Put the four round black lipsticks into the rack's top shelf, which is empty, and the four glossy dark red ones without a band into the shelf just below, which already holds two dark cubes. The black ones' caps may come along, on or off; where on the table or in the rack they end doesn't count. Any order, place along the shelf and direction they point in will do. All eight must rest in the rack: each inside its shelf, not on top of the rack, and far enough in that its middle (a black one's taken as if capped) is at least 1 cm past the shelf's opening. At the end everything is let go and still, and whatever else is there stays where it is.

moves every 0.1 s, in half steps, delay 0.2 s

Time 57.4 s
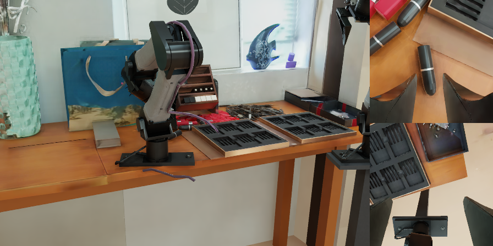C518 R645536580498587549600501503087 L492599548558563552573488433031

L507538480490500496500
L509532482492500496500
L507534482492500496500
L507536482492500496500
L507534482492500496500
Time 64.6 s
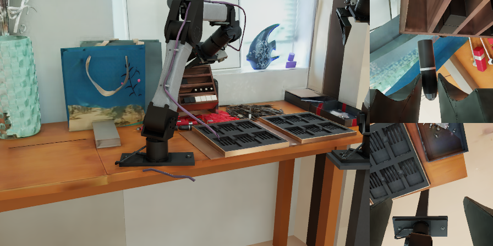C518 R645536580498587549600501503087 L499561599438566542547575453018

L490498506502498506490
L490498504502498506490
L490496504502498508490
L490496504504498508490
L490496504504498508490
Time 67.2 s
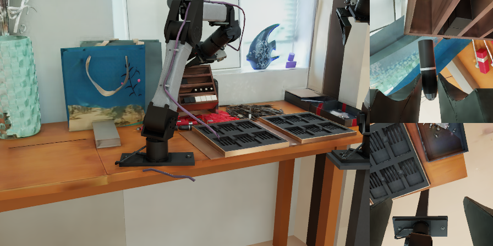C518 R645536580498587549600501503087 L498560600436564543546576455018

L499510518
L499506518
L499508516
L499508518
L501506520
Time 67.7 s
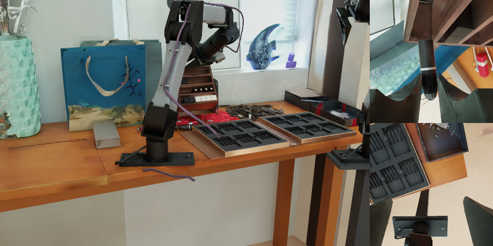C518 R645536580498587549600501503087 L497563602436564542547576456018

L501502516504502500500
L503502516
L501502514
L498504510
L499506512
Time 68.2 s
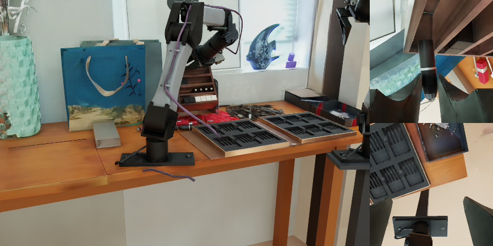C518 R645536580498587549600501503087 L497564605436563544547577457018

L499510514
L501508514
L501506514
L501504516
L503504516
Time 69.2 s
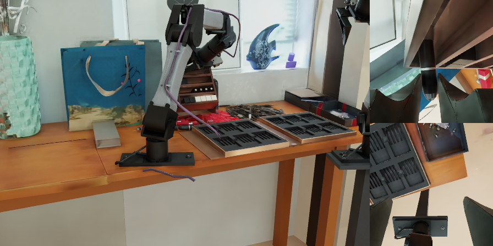C518 R645536580498587549600501503087 L496567609435562543546578457018

L505506516
L505504512
L506502508
L508500506502502496514
L508500506502502496511
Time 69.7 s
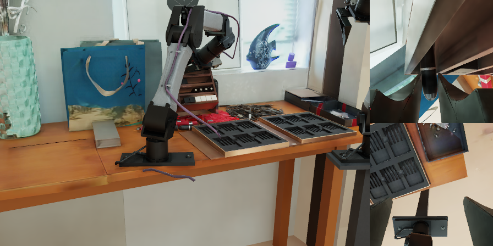C518 R645536580498587549600501503087 L495568611435562543545578456018

L506500506500502496506
L506500504
L506500504
L506500504
L506502504
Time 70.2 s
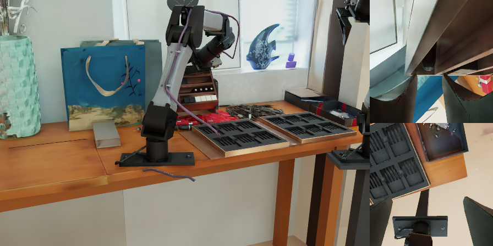C518 R645536580498587549600501503087 L495568611435562543545578456029

L506502504
L506502504
L506502504
L506502504
L506502504
L506502504
L506502504
L504502502
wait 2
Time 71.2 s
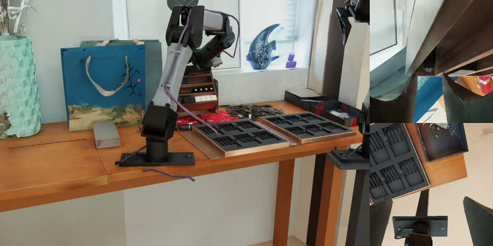C518 R645536580498587549600501503087 L496568611436563544546577456029

hold
L503482470500500504500
L501464442500500510500
L501468434500504502500
L505472440506508490500
L504478452507512482504
L506488454503514478500
L495510444499520470509
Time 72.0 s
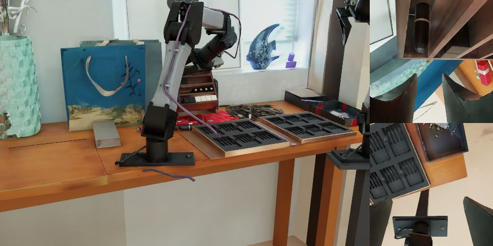C518 R645536580498587549600501503087 L496567604437564545546577455030

L487526439496524462506
L485532429492528458509
L487534429492530458506
L495542428492534456510
L501546428490536454506
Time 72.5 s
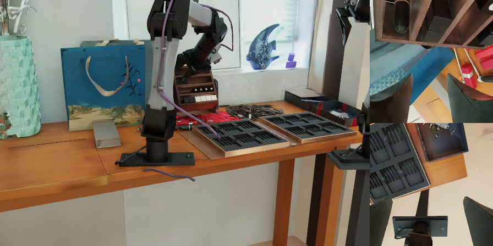C518 R645536580498587549600501503087 L494570595461575554558565452043

L503548428490538454509
L509548430492540452506
L513550427494540452509
L517548429494542450506
L521548429496542450510
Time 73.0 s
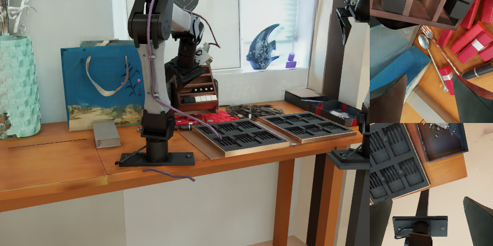C518 R645536580498587549600501503087 L490577583493582557565547440057

L525546431497544448507
L531542434496540454507
L533534442494536460500
L535530446494532464505
L529530443492530466500
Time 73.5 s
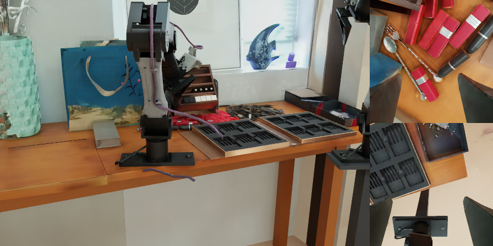C518 R645536580498587549600501503087 L489585572525580554564528429069

L527532443492528466500
L528530449494526466500
L530528451496526466500
L530528451496526466500
L530524453500526464507
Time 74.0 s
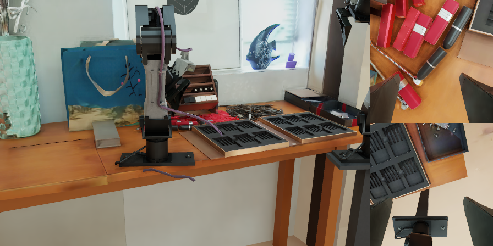C518 R645536580498587549600501503087 L489590565544576547561514422071

L528520455500524464507
L530516457502524464511
L530512460506524464508
L521508477512524465505
L512502493516524467500
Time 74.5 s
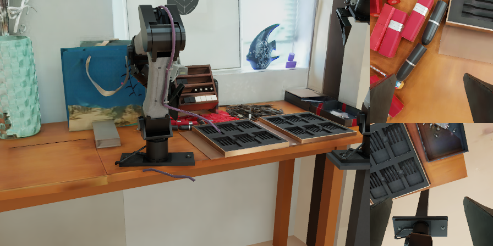C518 R645536580498587549600501503087 L490594558561568540555501416085

L507502512519520477500
L503496528523514487500
L502492532524510491500
L501494528518506493500
L501494522514504493500
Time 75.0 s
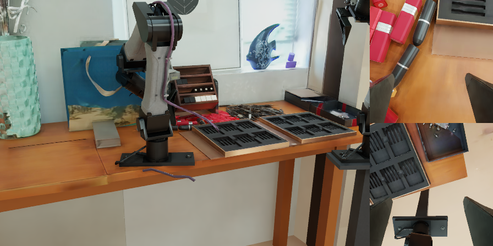C518 R645536580498587549600501503087 L488597559571560537547499412085

L503492518512502493500
L503494516510500492500
L505494516508500492500
L505496516506500492500
L505494512506500492500
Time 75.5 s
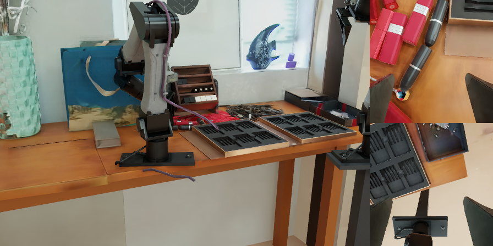C518 R645536580498587549600501503087 L487599562572558539546502411085

L508492508506500492500
L508488506506500492500
L510486504506502492500
L510486504506502492500
L510486502506500492500
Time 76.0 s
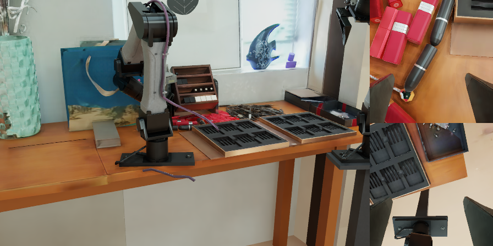C518 R645536580498587549600501503087 L486600564572558539546502411085

L510488502504500492500
L512488499504500492500
L512488499504500492500
L512488499504500492500
L512488499504500492500
L512488499504500492500
L510490500504500492500
L508492500
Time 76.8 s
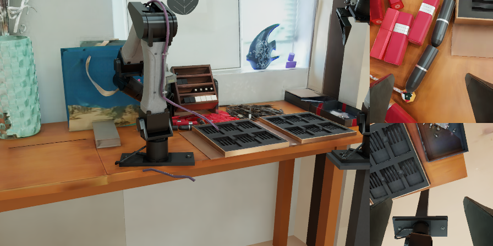C518 R645536580498587549600501503087 L487600564572557539546502411085

L506494498
L504496498
L502498496
L502498496
L502498496
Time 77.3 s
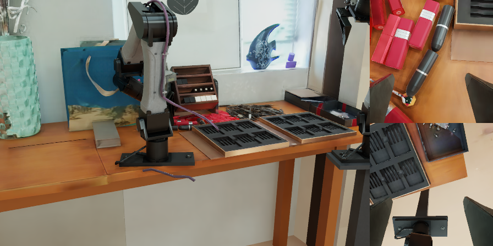C518 R645536580498587549600501503087 L487599564574554540546503411085

L502498496
L502498496
L502498496
L502498496
L502498496
hold
L504504494
L506510490498500500500
L507516486494500498500
L509520482494500498500
L509522482494500498500
L509524482494500496500
L505520486
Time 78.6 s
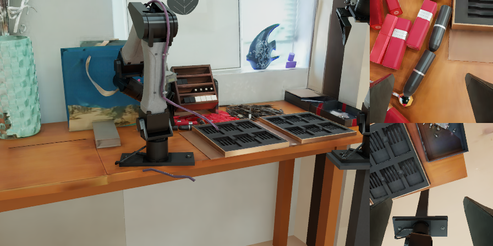C518 R645536580498587549600501503087 L488600563574554540546501411085

L505522488
L504526490
L504524490
L506526490
L506528490
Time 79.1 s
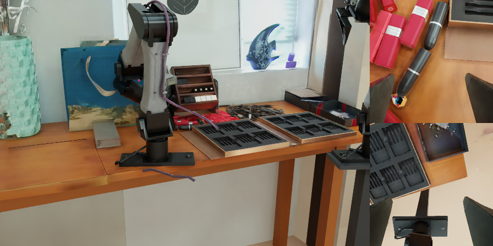C518 R645536580498587549600501503087 L488602562574554540547501412085

L506526490
L505526488494502498500
L506528490
L506526490
L505528488
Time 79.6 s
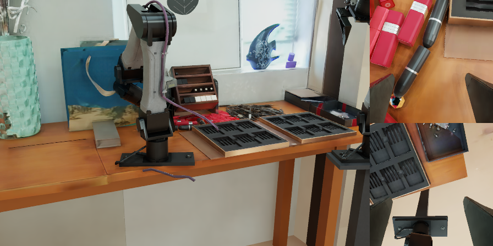C518 R645536580498587549600501503087 L488604562574554540547501412085

L505530488
L505528488
L502518492
L500512498498502500500
L496506504500502502500
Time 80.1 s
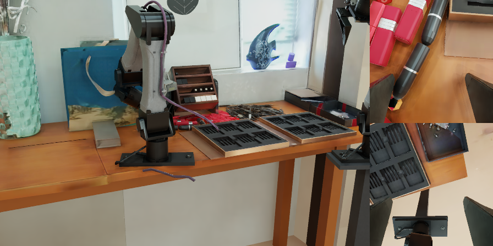C518 R645536580498587549600501503087 L488606562574554539547500412085

L494502508502502502500
L493500512502500504500
L492500510
L492502510
L492502510
L494502510
L494502510
L494502508
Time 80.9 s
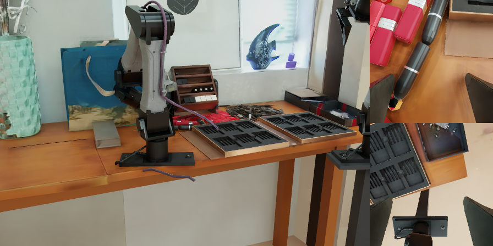C518 R645536580498587549600501503087 L488606562574554540546501411085

L494502506
L494502506
L494502508
L494502508
L494502508
L494502508
L494502506
L496502506
L496504502
L498504502
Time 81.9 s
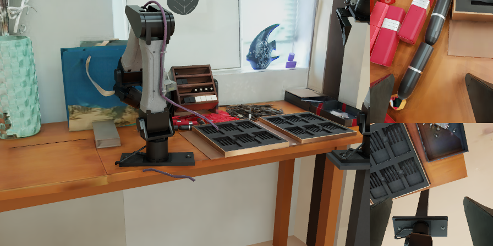C518 R645536580498587549600501503087 L488606563574554540546502411085

L498504502
L498504500
L498504500
L498504502
L498504502
L498504500
L498504500
L498504500
L498504500
L500502500500500500460
L502498500500500500460
L502498500500500500460
L502498500500500500461
L500498500500500500469
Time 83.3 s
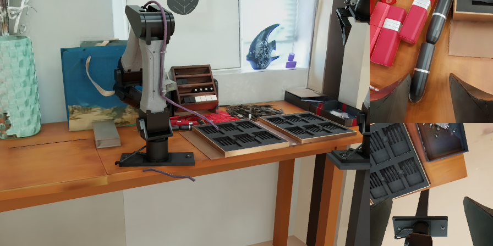C518 R645536580498587549600501503087 L488606563574554540547502412039

L500498500500500500489
L500498500500500500491
L502498500500500500491
L498490504506500502491
L496480506510500506490
L496480506510500506490
L498486504508500504490
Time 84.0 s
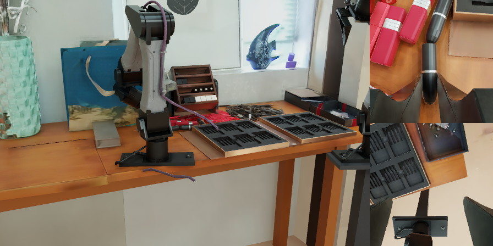C518 R645536580498587549600501503087 L488605563574554541547504412017

L505480488500500500490
L513468475494500496490
L515456471492500502490
L511452475492498508490
L510462498495488520490
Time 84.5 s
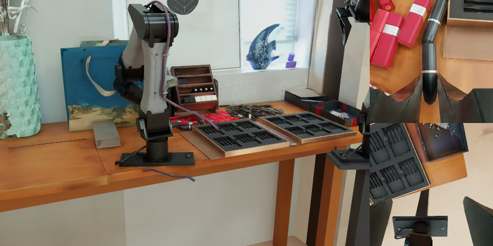C518 R645536580498587549600501503087 L489600560574554540547502412017

L513474513497480530490
L511476521495476528490
L507482512487470521490
L499486516487470519490
L493474528495472522490
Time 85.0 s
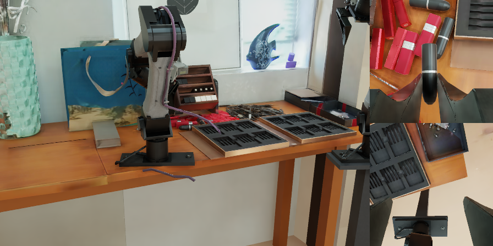C518 R645536580498587549600501503087 L492591564561563548550516415017

L496468540495468530490
L500470546492464538490
L496480536490464537490
L483488527490464535490
L477494519490466533490
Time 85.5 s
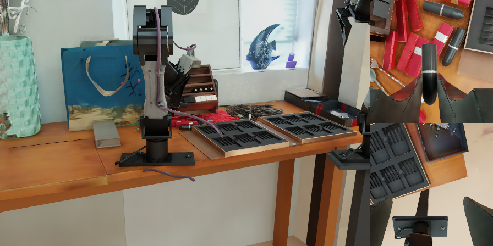C518 R645536580498587549600501503087 L497585571544574551556522420017

L481492515492472532490
L487478529496470538490
L492462540500468546490
L492450550505464552490
L487446553507462556490
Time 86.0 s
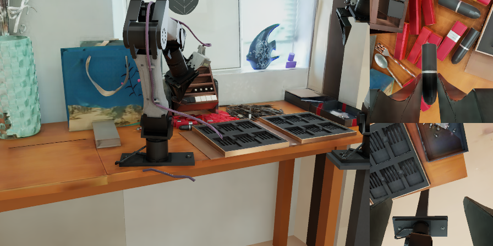C518 R645536580498587549600501503087 L498582575521584551560530426017

L485446553509460556490
L485442555511460558490
L487438555513462557490
L491436557515462557490
L493434556517464555490
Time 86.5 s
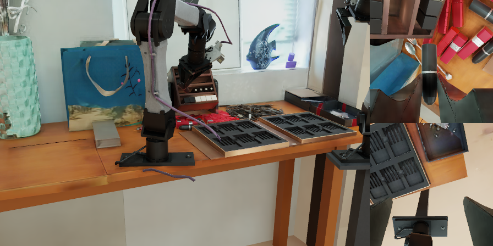C518 R645536580498587549600501503087 L502572585486585550558548434017

L497432556519466555490
L499432554519468555490
L503434556521470553490
L495456556522474539490
L489476555521480527490
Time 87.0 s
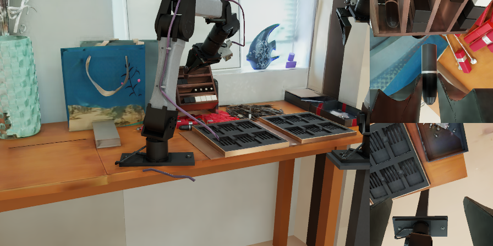C518 R645536580498587549600501503087 L504561594451575544549566443017

L480486543517486519490
L481490531511490517490
L481494523507494514490
L487498521504496510490
L491502520504500508490
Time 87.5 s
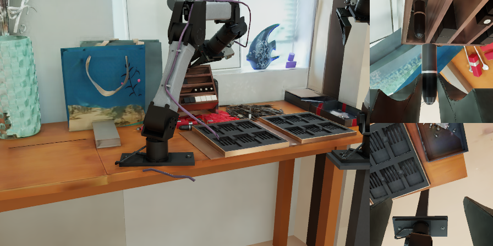C518 R645536580498587549600501503087 L505560602442568546548573452017

L495504522504500506490
L495508520502502506490
L495510518500502506490
L495508514498502506490
L492508510496500508490
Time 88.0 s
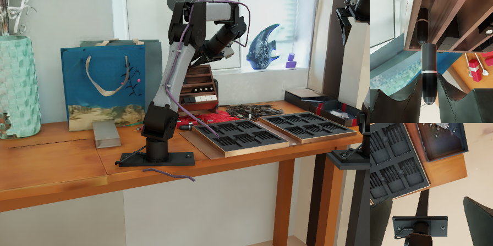C518 R645536580498587549600501503087 L506560605444567548549574453017

L492506508498500508490
L490504508498500508490
L490500506498500508490
L490500506500500508490
L490500506500500508490
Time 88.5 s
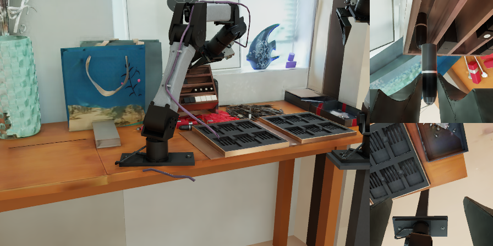C518 R645536580498587549600501503087 L506561605444568548549573452017

L490502504500498508490
L490502504500498508490
L490500506500498508490
L490502506500498508490
L490500506500498508490
L490502504500498508490
L490502504500498508490
L490502504500498508490
L488502505500498508490
L488502505500498508490
L490502504500498508490
L490502504500500508490
L490502504500500508490
L490502504500500508490
L490502502498498508490
L490502502498498508490
L490502502500498508490
L490500502500498508490
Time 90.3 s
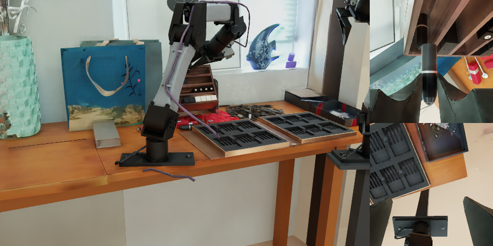C518 R645536580498587549600501503087 L506561605444568548548573452017

L490498502500498508490
L490498502500498508490
L488500507500498508508
L488500511500500508500
L487500515500500508500
L489500519500500508500
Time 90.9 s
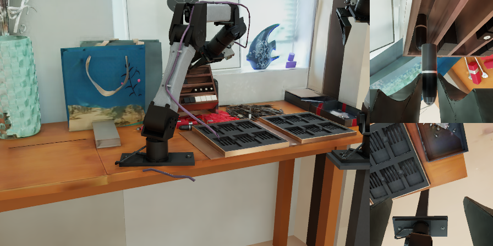C518 R645536580498587549600501503087 L506562606444568547548573452017

L491504522502500506500
L491506522502500506500
L491504516502500506500
L491506516500500506500
L493508518500500506500
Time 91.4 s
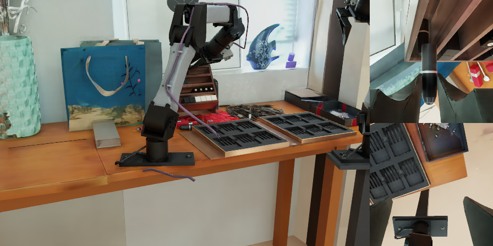C518 R645536580498587549600501503087 L505563608444568547548573452017

L493508518500500506500
L493508518500500506500
L493508518500500506500
L493506518
L493508518
